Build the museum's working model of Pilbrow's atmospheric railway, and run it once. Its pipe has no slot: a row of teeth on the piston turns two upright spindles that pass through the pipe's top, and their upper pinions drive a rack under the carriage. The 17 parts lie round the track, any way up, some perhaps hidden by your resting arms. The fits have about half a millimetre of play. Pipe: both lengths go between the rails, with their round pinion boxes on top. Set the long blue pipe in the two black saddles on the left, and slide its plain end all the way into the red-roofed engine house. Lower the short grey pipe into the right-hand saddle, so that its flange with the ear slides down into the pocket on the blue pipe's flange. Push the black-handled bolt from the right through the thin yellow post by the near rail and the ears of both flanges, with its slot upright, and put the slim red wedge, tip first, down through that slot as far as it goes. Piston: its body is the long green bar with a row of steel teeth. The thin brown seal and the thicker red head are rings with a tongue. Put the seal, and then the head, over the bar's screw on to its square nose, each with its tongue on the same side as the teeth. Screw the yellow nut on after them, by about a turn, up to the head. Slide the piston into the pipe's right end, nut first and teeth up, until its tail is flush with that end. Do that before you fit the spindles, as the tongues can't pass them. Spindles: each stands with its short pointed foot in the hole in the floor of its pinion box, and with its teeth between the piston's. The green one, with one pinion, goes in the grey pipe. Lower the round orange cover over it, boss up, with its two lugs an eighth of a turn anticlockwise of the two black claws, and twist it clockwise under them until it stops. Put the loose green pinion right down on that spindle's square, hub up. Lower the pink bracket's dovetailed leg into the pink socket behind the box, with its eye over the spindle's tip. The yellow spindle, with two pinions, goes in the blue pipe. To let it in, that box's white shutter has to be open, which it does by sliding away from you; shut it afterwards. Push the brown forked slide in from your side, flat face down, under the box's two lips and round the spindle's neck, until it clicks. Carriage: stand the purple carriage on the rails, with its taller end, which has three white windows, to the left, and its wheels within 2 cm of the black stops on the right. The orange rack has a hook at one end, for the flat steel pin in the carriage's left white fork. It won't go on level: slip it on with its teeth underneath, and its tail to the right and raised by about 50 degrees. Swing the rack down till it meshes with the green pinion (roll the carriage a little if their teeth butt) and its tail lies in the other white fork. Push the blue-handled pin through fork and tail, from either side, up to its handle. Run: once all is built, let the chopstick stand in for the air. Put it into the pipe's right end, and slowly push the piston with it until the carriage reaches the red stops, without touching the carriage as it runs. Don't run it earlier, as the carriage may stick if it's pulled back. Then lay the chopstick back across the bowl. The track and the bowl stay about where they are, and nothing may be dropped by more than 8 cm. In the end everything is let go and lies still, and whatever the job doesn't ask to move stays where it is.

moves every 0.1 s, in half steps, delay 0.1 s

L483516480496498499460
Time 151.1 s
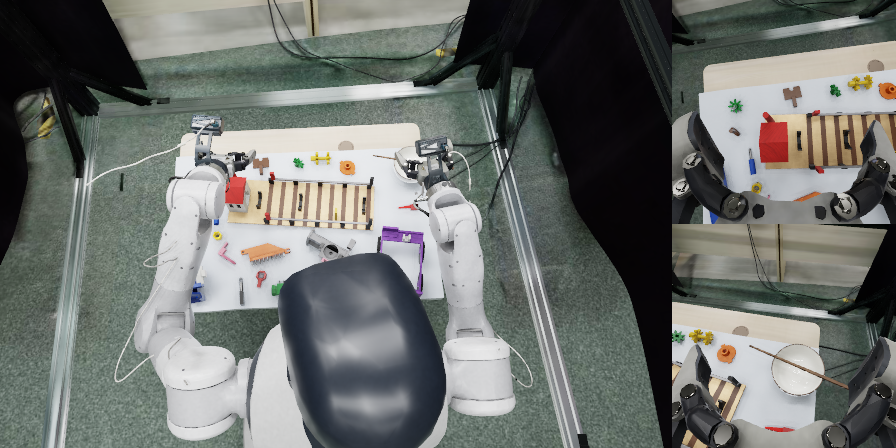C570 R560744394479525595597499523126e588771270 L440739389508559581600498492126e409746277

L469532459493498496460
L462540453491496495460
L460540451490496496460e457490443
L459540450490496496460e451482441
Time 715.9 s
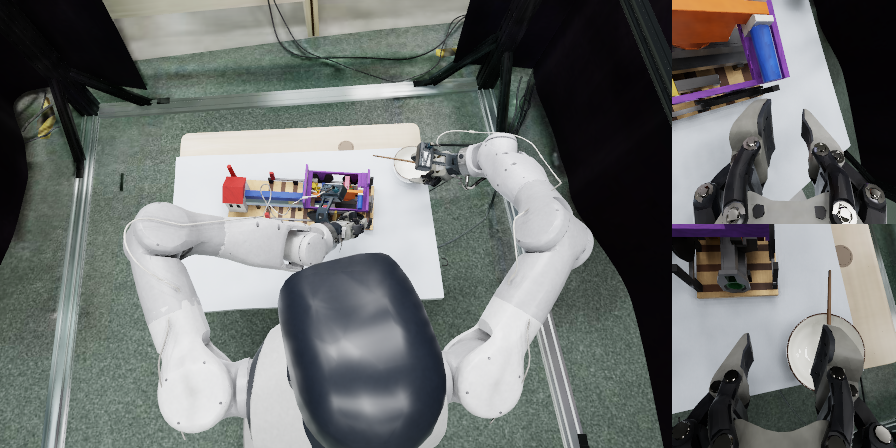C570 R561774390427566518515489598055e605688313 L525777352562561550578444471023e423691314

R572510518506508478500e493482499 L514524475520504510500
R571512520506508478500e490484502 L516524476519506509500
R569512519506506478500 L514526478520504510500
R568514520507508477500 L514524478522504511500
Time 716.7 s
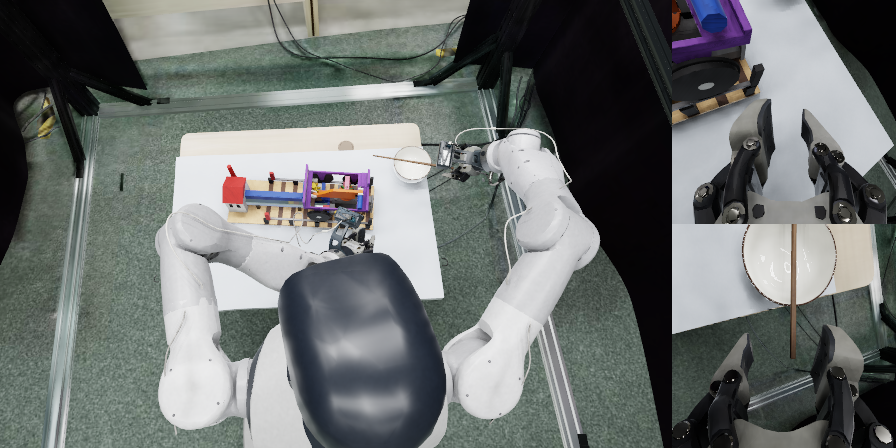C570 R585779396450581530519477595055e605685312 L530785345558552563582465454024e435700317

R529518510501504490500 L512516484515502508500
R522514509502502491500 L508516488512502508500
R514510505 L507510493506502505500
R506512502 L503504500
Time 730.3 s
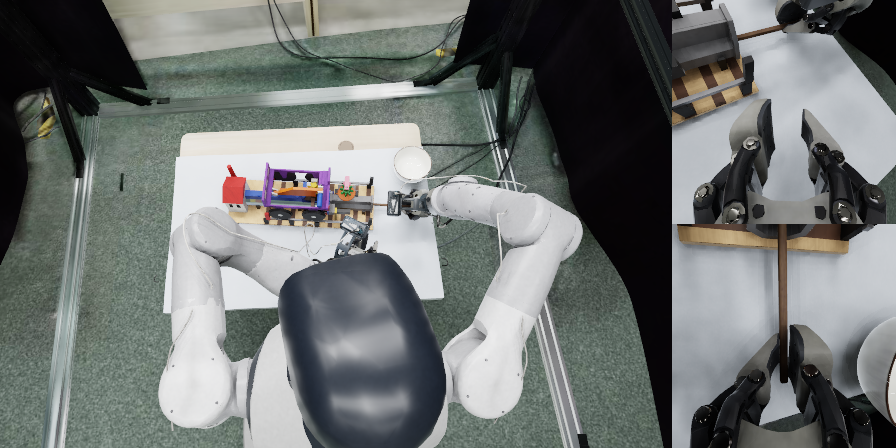C570 R554803375450583525507475597006e599685315 L532788343556549567583475450024e439705318

R500500500
R500500500500500500495
hold
hold
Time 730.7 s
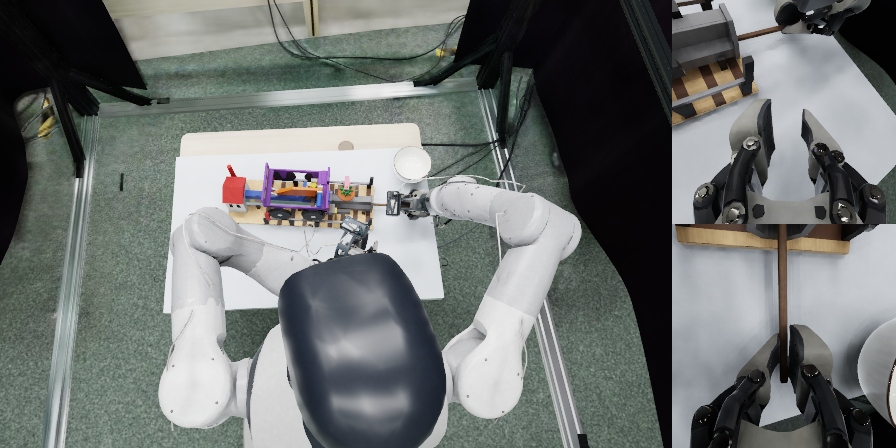C570 R554804375450583525507475597006e598685316 L532788343556549567583475450024e439705318

hold
hold
R510496498500498503495 L489490501
R520494496502498504495 L477482501
R549498496 L472478502
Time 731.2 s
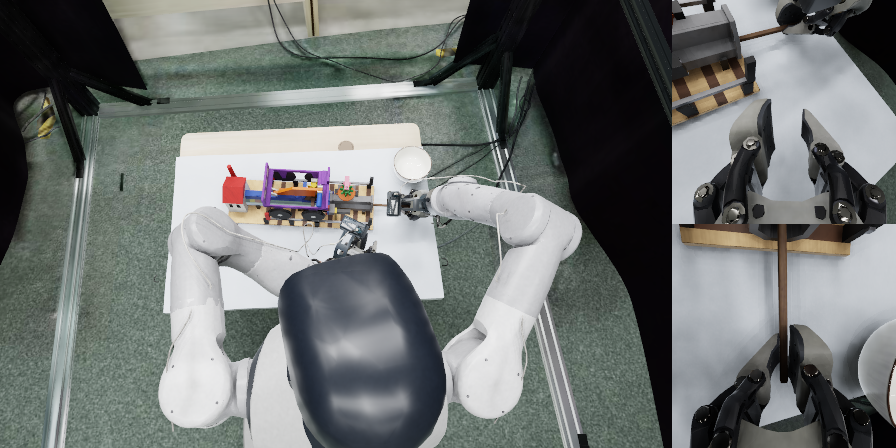C570 R555803374449582525507475597006e599685315 L531787343556549567583475450024e438704317

R571500496 L473480500
R558502498 L483486501
R557500499 L483486501
R566500497 L479482500
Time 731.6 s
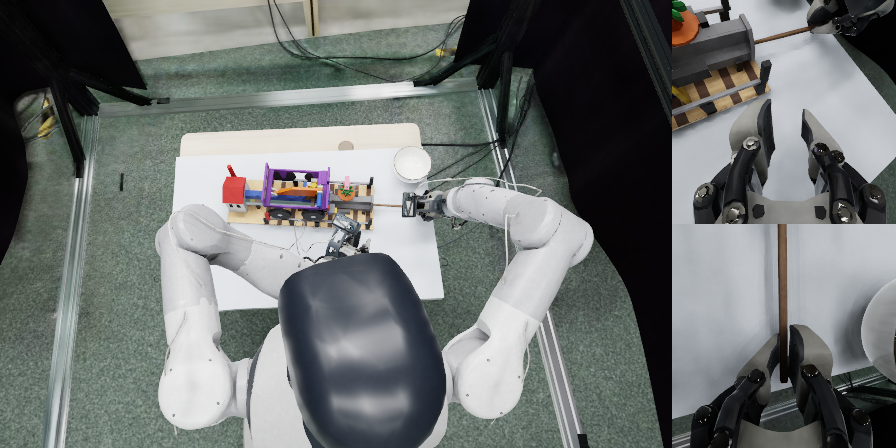C570 R565803374448582525507474596006e604685313 L527783343556549567583475450024e434700317

R559502499 L482488500
R558500498 L482488500
R565498496 L477484501
R558502498 L482486503
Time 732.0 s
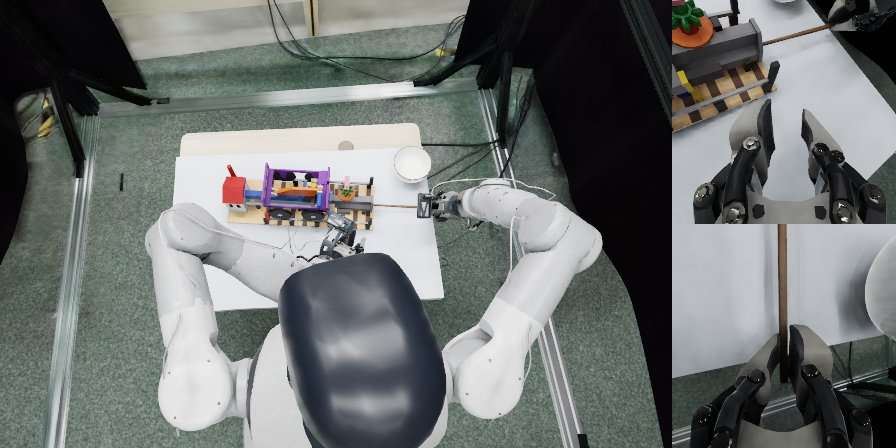C570 R576803373448582525507474596006e607686311 L523780343556549567583475450024e430696316

R558502498 L483484501
R568500496 L479482500
R559504496 L483486501
R540490500 L480486501
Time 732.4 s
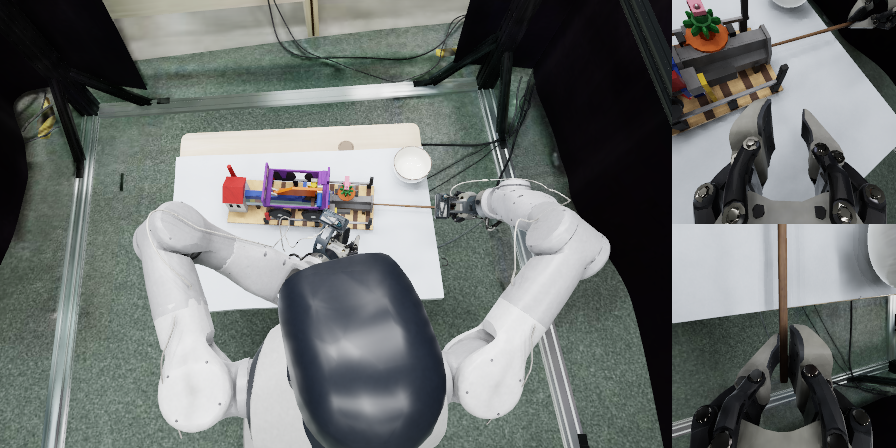C570 R587802373448582526507474596006e611687309 L519777343556549567583475450024e426692315

R533476505 L476482500
R523458528500504500495 L473480503
R507450544500508500495 L476480500
R498456541501506499495 L482484500
